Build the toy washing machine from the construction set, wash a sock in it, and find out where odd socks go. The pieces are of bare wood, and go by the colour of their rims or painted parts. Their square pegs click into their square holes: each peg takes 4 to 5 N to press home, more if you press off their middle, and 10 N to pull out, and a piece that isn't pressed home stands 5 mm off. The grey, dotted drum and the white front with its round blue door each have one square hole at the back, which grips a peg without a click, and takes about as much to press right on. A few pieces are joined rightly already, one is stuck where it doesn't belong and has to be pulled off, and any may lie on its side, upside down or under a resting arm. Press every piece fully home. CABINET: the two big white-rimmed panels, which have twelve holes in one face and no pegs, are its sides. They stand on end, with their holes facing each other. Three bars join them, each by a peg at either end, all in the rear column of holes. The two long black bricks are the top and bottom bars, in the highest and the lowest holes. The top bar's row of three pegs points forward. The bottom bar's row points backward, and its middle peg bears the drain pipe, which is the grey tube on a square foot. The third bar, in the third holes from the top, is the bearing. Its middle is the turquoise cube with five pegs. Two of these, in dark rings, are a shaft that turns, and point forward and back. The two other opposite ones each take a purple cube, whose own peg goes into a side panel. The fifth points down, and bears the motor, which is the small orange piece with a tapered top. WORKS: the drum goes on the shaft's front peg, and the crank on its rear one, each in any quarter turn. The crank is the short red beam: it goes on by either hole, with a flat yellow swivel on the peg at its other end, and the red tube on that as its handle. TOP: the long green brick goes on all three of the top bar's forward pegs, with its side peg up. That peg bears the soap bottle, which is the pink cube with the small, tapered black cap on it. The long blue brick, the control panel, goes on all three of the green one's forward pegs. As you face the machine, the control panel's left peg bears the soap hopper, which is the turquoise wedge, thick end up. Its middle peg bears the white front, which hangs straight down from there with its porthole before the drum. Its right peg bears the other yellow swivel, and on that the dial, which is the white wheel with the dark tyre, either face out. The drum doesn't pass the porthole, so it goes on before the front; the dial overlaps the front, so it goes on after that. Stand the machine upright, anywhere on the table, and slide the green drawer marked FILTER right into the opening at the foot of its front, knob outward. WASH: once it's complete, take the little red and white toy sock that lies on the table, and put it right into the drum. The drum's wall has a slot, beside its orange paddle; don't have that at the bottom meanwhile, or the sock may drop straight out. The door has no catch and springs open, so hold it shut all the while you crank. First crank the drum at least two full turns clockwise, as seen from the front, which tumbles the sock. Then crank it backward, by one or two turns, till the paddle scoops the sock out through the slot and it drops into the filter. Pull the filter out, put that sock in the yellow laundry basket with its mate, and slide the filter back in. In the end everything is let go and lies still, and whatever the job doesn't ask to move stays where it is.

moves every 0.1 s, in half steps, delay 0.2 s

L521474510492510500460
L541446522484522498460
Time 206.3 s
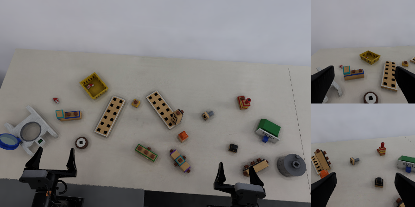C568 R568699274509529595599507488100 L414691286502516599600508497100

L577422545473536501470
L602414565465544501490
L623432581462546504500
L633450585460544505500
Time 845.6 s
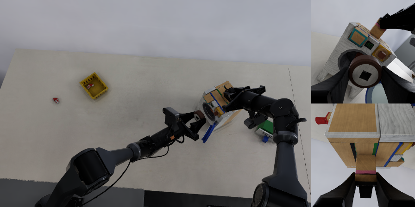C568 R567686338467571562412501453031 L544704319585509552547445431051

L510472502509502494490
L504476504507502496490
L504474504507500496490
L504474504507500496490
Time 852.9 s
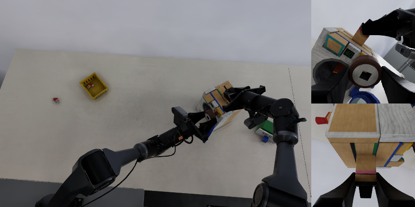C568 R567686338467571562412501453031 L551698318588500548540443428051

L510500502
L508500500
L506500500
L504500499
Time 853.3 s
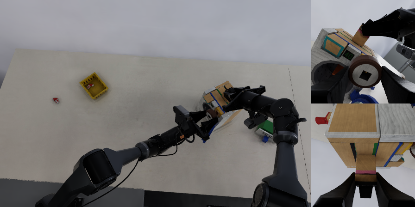C568 R567686338467571562412501453031 L553698319588500548540444428051

L503500497
L503500497
hold
L503500497
L503500497
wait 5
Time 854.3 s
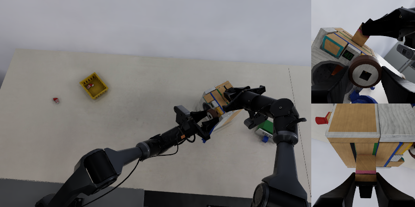C568 R567686338467571562412501453031 L553698319588500548540444428051

hold
L496502504
L491502508
L491502508
L493502507
L496502504
L497500506
L499502504
L500500506
L501500504
L501500504
L504500504
L504500504
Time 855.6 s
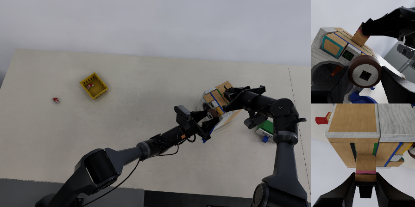C568 R567686338467571562412501453031 L554698320588500548540444428051

L506500506
L503500506
L503500506
L501500504
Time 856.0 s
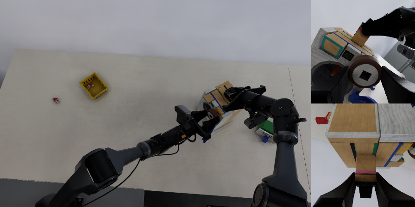C568 R567686338468571563412501453031 L554698320588500548540444428051

L500500506
L500500506
L500500506
L501500504
L500500506
L492498494
L485498487
L483498486500502500490
L480488488
L479480493503500494490
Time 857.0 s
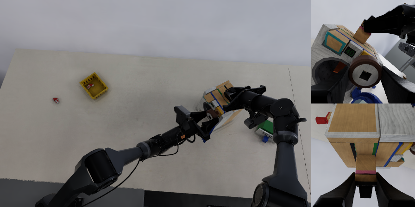C568 R567686338468571563412501453031 L553701319588502548541444428051

L477478494503500494490
L477480497503500494490
L483480500
L489480500
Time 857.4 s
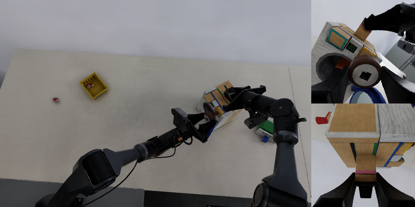C568 R567686338468571563412501453031 L550701318588502548541443428051

L497482503
L506482503
L507482504
L504486504
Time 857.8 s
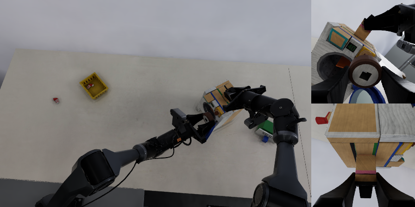C568 R567686338468571563412501453031 L550701317588502548540443428051

L500494503
L497500503
L497500503
hold
